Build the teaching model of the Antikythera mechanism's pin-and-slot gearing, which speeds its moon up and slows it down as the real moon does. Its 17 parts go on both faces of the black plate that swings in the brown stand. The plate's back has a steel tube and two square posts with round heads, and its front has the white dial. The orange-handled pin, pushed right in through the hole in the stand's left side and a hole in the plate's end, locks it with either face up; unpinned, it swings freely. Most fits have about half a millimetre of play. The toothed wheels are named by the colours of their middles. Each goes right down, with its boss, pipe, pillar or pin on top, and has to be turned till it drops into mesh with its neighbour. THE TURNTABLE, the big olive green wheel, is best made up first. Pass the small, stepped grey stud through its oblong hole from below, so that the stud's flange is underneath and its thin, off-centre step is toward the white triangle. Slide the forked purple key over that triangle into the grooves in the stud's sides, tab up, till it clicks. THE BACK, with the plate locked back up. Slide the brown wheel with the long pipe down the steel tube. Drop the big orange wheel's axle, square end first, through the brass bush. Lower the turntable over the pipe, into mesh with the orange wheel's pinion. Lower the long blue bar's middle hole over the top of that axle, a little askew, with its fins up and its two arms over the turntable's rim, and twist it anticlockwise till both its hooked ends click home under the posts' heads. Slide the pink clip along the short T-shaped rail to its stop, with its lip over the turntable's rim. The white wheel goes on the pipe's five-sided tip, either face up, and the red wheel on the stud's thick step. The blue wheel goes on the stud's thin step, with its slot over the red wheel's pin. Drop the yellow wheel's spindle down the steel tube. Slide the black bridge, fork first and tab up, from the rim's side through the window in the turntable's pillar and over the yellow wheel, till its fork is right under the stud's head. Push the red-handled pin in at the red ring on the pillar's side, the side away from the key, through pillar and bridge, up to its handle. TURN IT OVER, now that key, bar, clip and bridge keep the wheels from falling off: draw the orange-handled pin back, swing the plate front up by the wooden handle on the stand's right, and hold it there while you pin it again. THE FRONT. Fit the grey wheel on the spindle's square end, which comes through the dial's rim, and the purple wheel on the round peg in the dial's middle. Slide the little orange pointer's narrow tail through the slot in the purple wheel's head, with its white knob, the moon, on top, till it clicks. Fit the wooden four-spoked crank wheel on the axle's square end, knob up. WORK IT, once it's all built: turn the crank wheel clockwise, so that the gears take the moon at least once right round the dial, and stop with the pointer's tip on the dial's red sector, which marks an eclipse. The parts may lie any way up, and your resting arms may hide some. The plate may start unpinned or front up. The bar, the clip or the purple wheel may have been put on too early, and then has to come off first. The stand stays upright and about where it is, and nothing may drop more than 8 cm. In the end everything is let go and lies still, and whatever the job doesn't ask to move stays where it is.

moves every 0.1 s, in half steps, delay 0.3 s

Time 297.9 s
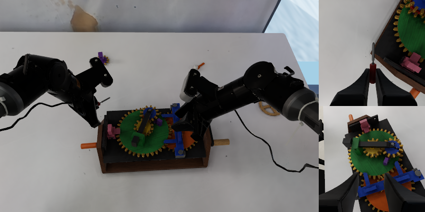C558 R512630318432574496520523595039 L461636332515595527544518412009

R483504484495492503500 L532510451504572509491
R490502487495494503500 L530514452504570509491
R492502488495494503500 L529520453502570510491
R493504486495494503500 L530528461501552506491
R493504486495494503500 L529534468498534505491
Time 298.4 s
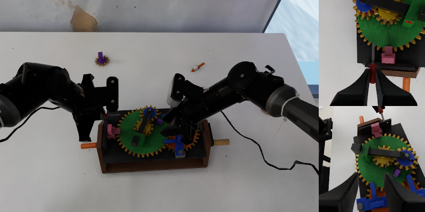C558 R507631316432573491514525596039 L467636324522595522495523403009

R495504489495496503500 L525530477496516502491
R497502493 L520526486498508501491
R497502495 L512522492
L506518495
L503516496
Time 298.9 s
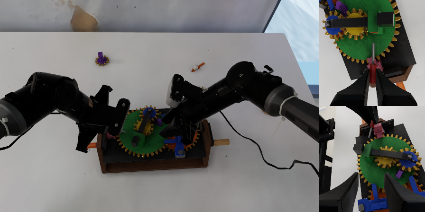C558 R506631315431572488512527596039 L472639319524596517470524408009

L502516499
L501516497
L501516497
L501512497
L502508499
hold
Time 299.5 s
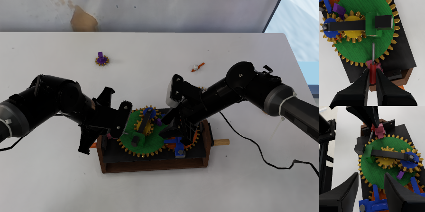C558 R506631315431571488511527596039 L473641318524596516469523408009

hold
hold
hold
L504498500
L508498503502500504491
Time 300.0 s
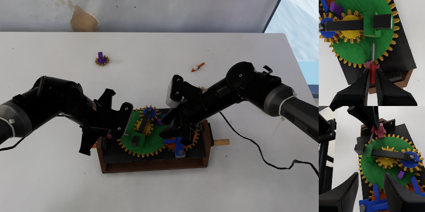C558 R506632315431572488511527596039 L473642318524596516469523408009

L510498502
L508496503
L503496505
L501496506
L499496507
L497496508
L497496508
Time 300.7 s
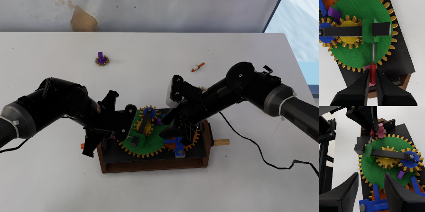C558 R506632315431572488511527596039 L475642317523596515469522408009

L497496508
L499496507
L498496505
hold
hold
hold
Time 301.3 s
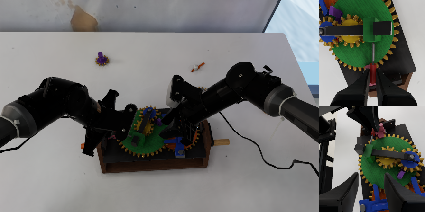C558 R506632315431572488511527596039 L475642318523596516469523408009

hold
L504500498
L508500498
L508500498
L508502498
L510502498
L512502497
L510502498
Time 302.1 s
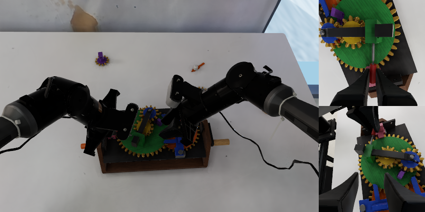C558 R506632315431572488511527596039 L475641318523596516469523408009

L506502499
L504502500
L504502498
L504502500
hold
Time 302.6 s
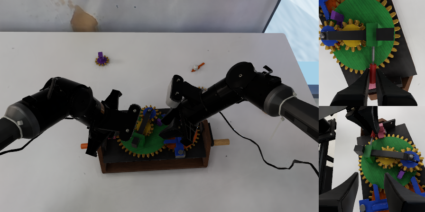C558 R506632315431572488511527596039 L477641317522596516468523408009

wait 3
L506500499
L512502497500500496491
L517502494
L520502495
L521502492
L521502492
L519500493
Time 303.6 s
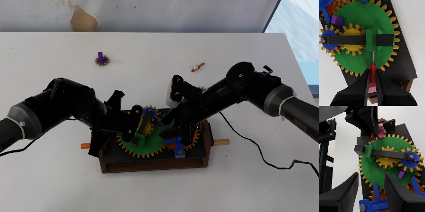C558 R506632315431572488511527596039 L479641317523596517468524408009

L518500496
L512500497
L516498497
L522498496
L522498496
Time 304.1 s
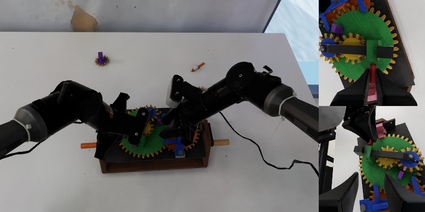C558 R506632315431572488511527596039 L482642315523596516469523408009

L519498498
L514500498
L513500498
L513498498
L513498498
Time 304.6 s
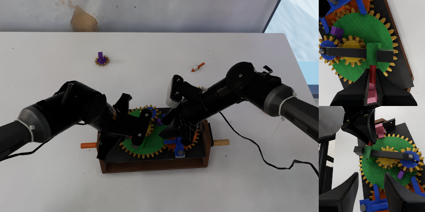C558 R506632315431572488511527596039 L483642315522596516469523408009

L513498498
L513498498
L513500498
L513498498
L513498498
L513498498
L513498498
L513498498
L513498498501502497514
L513498498501502497513
L511498499501502497510
L496498500
L496498500
L491498500
L491500500
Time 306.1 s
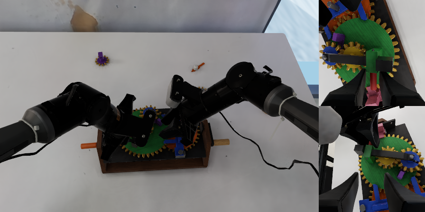C558 R506632315431572488511527596039 L486642315524596517468524408021

L487484500497498504500
L482470500
L480458501495500504500
L479454501
L482468500
L488484497
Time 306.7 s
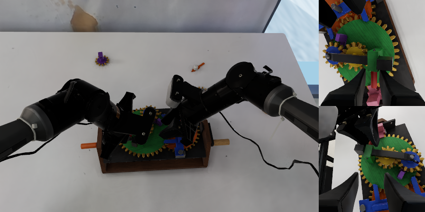C558 R506632315431572488511527596039 L485637315524596515469522408021

L489496496
L492498497
L492498497
L492498497
L493498499
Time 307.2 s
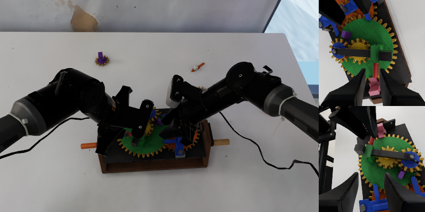C558 R506632315431572488511527596039 L484635315523596515469522407021

L493500499
L496500500
hold
hold
hold
hold
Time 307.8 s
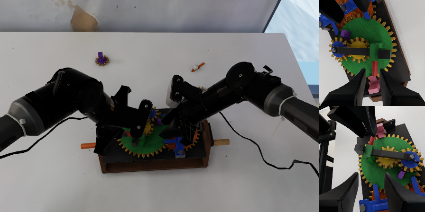C558 R506632315431572488511527596039 L483634315523596515468521408021

L481510507500500500478
L463518515500500500478
L458530518500500500491
L468534517
L491530509
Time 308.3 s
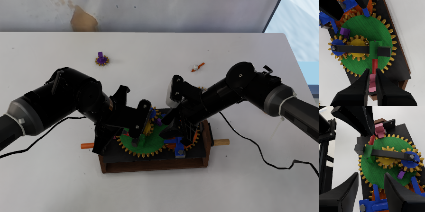C558 R506632315431572488511527596039 L479635316521597514468521408000

L508524503
L521518499
L527512496
L531510492
L531508492
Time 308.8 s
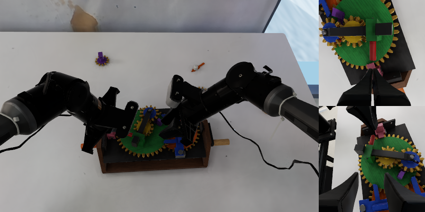C558 R506632315431572488511527596039 L475640318521596515467522408000

L522508496
L518506500
L518504500
L518504500
L518504500
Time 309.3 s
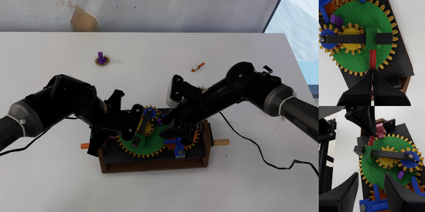C558 R506632315431572488511527596039 L478640317521597515468521408000

L518504500
L503502505
L491500509
L486500509
L482480509
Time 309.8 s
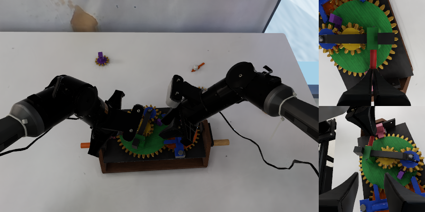C558 R506632315431572488511527596039 L478641317520597515468521408000

L478462506
L481466502
L482476500
L485490496
L488494497
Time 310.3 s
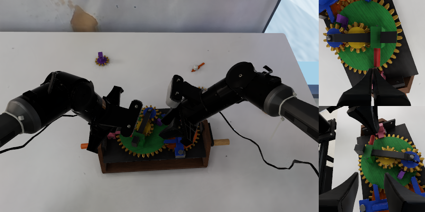C558 R506632315431572488511527596039 L477638319523596515468522408000

L488492497
L488494497
L490494498
L495496498
hold
hold
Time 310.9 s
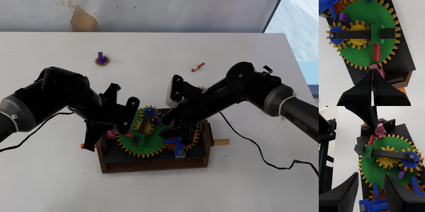C558 R506632315431572488511527596039 L476636318523596515468522408000

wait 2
R515492504491520500500 L470512492491486495527
R531482505482540500500 L440524482480472492527
R542476509474556501500 L424534470472462487518
R547472515474564501500 L422536462469460486500
R548474517473566504500 L437530461471464485500
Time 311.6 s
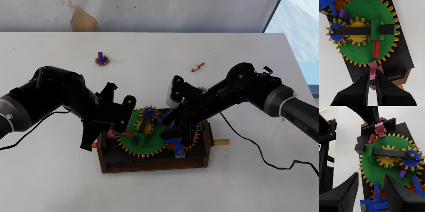C558 R508632314431571488518532593039 L471637318524596514475520405024

R548478517473564504500 L450526464475466485500
R547484515471564505500 L466520470481476487500
R546488513471564505500 L477516475487482491500
R548494513469564506500 L490510483493492494500
R548496513470564507500 L497508488495496498500
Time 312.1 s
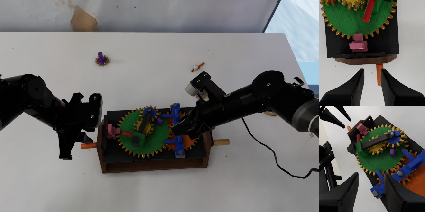C558 R517628315429570503553551568039 L458642312531595504503503400026

R547500511469564508500 L500506491
R547502511469562510500 L500506491
R546504509468562511500 L500506491
R545506507468562511500 L500508491
R545508507468562511500 L498506492
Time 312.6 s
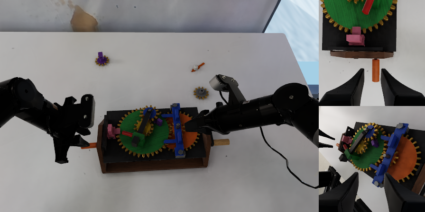C558 R526628315430570516571565527039 L457642311533594504507502400026

R546512504468562513500 L499506494
R546514504468562513500
R546516503468562513500
R543518502468560513500
R545520501469560515500
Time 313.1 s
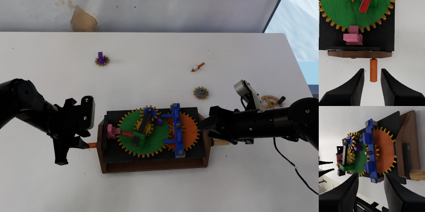C558 R534632315434570526567571479039 L457643310533594502507500400026

R544522499469560515500
R543524497467560515500
R540526496467560515500
R539528495467560515500
R538526495471556514500
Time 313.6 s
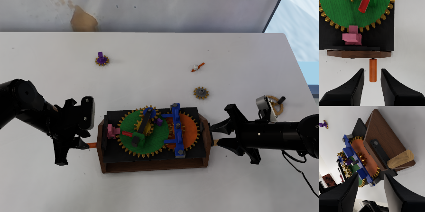C558 R542637313439572534544566438039 L456643310533594502507500400026

R536524496473550513500
R529518500482538509500
R522512500487528506500
R515504504495516503500
R512500506500510500500
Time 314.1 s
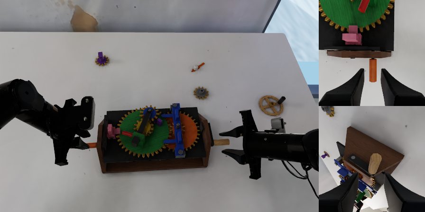C558 R548643311445574537512551415039 L457643310533594502507500400026

R507498506502506499500
R507498506
R507498506
R507498506
R506498504
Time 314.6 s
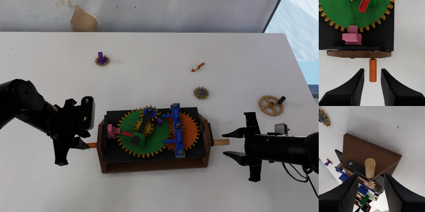C558 R549644311446575538506549413039 L457643310533594502507500400026

R504498503
hold
hold
hold
R494510505 L500512500
R489516510 L502522499
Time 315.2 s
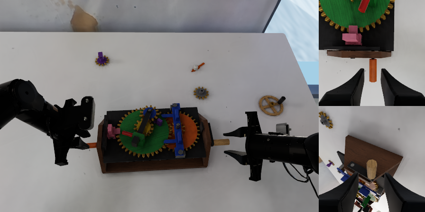C558 R550644311447575540505550413039 L457643310533594502507500400026

R487520510 L502524499
R486522509 L501522502
R488522508 L504518503
R488520508 L504518503503502501500
R489520505 L505518502
R489520505 L505518502
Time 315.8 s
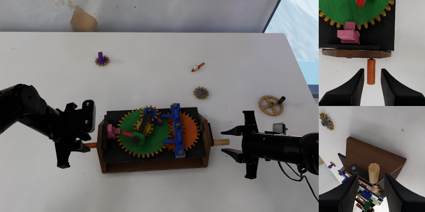C558 R549646314447574541503550414039 L456647309533594501508499400026

R488520503 L505516502
R492514502 L504510500
R493510499 L503506501
R495508498499496498469 L503504501503504501481
R496508497499496498469 L503502501503504501481
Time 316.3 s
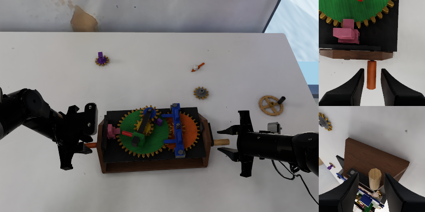C558 R547649316448574542503551414039 L457650309533594502509499400026

R496508497499496498483 L503502501500502500491
R497500504500498500492 L502502499500502500494
R497500504500498500492 L502502499500502500494
R497500504500498500492 L502502499500502500494
R497500504
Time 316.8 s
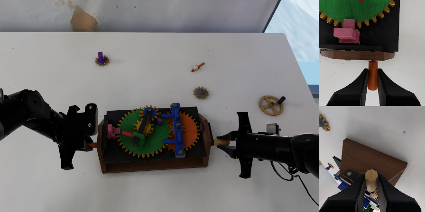C558 R547650315448575541504550414017 L457650310533594503509500400014

R497500504
R497500504
R497500504
R497500504
R497500504
R497500504
R497500504
R497500504
R497500504
R497500504
R497500504
R497500504
R497500504 L496500500499500503490
R497502504 L490498498
R497502504 L488498499500500504490
R497502504 L483498497
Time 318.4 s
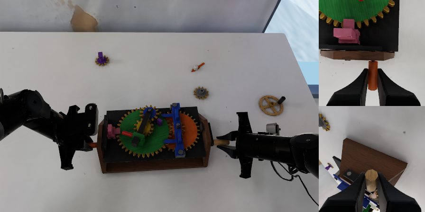C558 R547650315448575541504550414017 L457650310533594503508500400013

R497500504 L477498498499498507490
R497500504 L477498498499498507490
R497500504 L477498498499498507490
R497500504 L479498497499498507490
R497500504 L479498497499498507490
R497500504 L479498497499498507490
R497500504 L479498497499498507490
R497500504 L481498498
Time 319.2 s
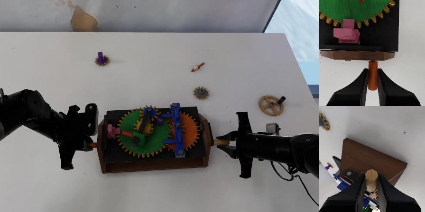C558 R547650315448575541505551414017 L457650310533594503508500400013

R497500504 L483498497
L486498498
L495498498
R499496503 L504498500
R499496503 L506500499
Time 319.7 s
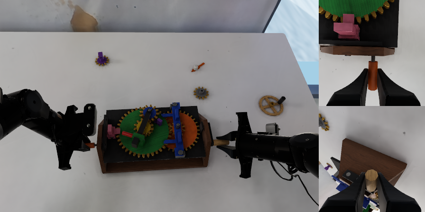C558 R547650315448575540505550413017 L454650310529596503508501400013

R499496503 L506500499
R499496503 L506500499
R498496501 L504500500
R498496501
R498496501
R499488503
R499478503
R498468505
R498462510
R496458515
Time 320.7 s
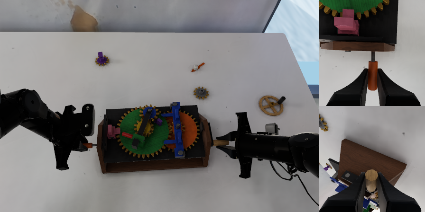C558 R547650315448576540505549413017 L454650310529596503508500400013

R497454521
R498454528
R497456530
R497464535
R496472537
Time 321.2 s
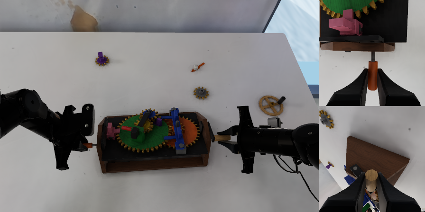C558 R547644317448576539506550413017 L454650310529596503509500400013

R497486537496504502490
R497492537494504501490
R498500538494504501490
R497506541494504501490
R498514538495504503490
